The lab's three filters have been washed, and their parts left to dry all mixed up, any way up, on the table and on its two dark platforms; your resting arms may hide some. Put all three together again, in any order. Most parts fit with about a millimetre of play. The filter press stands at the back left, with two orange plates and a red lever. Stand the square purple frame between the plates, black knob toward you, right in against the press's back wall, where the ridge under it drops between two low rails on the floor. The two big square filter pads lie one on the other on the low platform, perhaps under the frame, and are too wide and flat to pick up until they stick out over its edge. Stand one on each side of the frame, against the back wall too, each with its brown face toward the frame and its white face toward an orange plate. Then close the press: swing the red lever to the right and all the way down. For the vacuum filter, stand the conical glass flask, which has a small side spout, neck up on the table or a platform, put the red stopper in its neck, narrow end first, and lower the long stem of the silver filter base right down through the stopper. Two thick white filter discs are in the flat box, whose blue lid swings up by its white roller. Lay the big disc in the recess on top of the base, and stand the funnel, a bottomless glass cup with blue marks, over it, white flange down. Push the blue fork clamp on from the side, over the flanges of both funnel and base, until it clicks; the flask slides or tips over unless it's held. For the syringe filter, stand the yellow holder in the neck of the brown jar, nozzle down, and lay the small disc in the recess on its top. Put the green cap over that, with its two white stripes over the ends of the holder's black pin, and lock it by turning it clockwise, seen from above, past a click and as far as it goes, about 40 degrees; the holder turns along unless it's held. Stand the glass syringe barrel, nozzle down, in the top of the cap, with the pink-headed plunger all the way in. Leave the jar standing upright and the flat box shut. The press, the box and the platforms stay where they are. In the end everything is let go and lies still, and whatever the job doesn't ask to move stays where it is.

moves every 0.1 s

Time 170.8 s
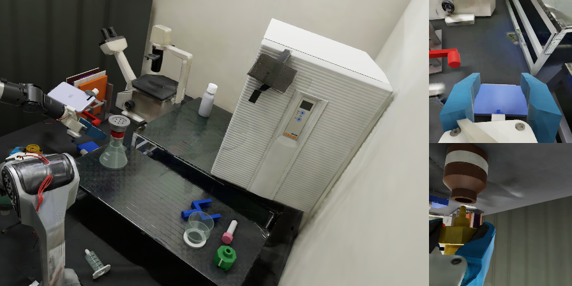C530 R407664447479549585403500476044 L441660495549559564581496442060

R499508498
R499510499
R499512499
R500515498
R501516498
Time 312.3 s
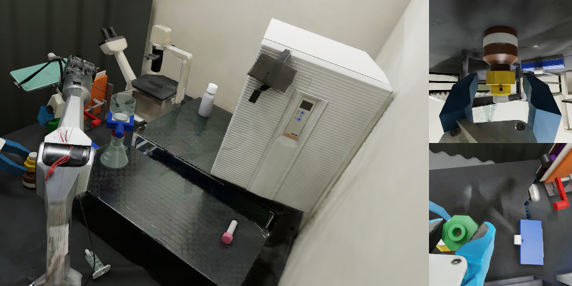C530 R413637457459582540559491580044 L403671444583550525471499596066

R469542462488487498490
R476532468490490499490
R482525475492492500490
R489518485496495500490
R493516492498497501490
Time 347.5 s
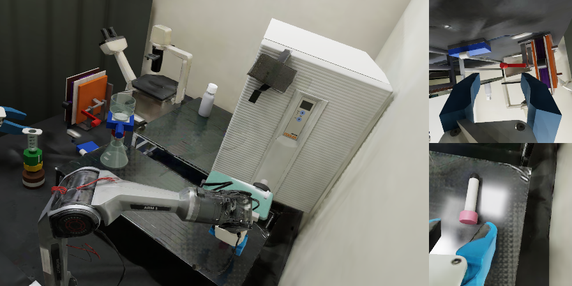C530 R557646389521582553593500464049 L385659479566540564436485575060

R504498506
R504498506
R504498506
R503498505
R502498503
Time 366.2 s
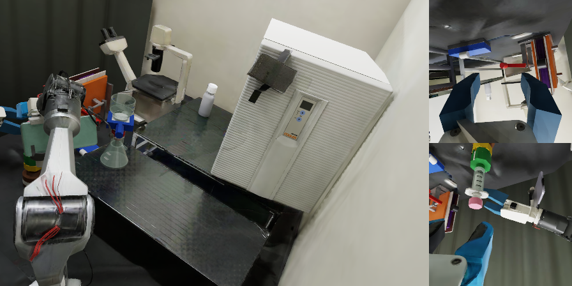C530 R417616433454563562418498442039 L385659479566540564436485575060

done
